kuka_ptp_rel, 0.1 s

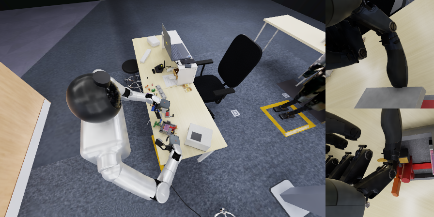R joints -42 -34 67 -82 30 26 -29, 322 -159 71, -31 13 -94, 39 92 0, 36, tips 22 90 50, 6 150 132, -22 87 78, -43 102 82, -63 120 75. L joints -24 8 -34 -83 -69 -42 7, 413 143 70, 5 12 -99, -91 41 0, 40, tips 20 -58 59, 15 -142 139, -18 -101 59, -38 -117 63, -56 -130 67. Camera 177 -462 1081, 19 52 -83, 94 -34 0

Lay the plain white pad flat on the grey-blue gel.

R: GRIP(39.6)
L: PTP_REL {A1 -0.22, A2 -0.41, A3 -0.56, A4 0.19, A5 -0.17, A6 0.00, A7 -0.05}
L: GRIP(0.0)
